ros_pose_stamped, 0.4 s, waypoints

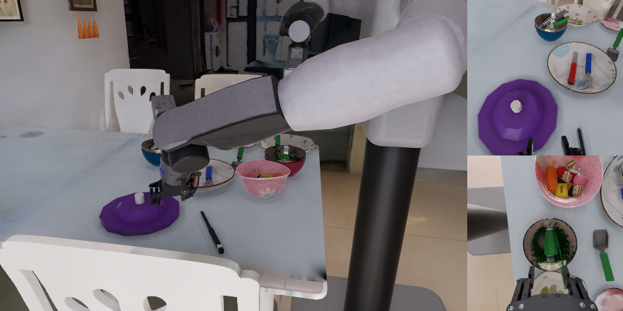R 251 -92 141, 3 23 -97, 100 -9 1, 44. L 483 286 71, 33 -60 -73, -87 -50 1, 46. Camera 218 936 431, 18 -92 -36, -98 -19 0
right_pose: {position: {x: 0.2515, y: -0.0923, z: 0.1412}, orientation: {x: -0.733, y: -0.671, z: -0.088, w: 0.074}}
right_gripper: {position: 0.0437}
left_pose: {position: {x: 0.4825, y: 0.2861, z: 0.0715}, orientation: {x: 0.806, y: -0.464, z: 0.314, w: 0.190}}
left_gripper: {position: 0.0458}

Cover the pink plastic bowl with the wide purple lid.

right_pose: {position: {x: 0.2725, y: -0.1685, z: 0.1648}, orientation: {x: -0.803, y: -0.567, z: -0.151, w: 0.106}}
right_gripper: {position: 0.0450}
left_pose: {position: {x: 0.5604, y: 0.2657, z: 0.0960}, orientation: {x: 0.806, y: -0.468, z: 0.313, w: 0.183}}
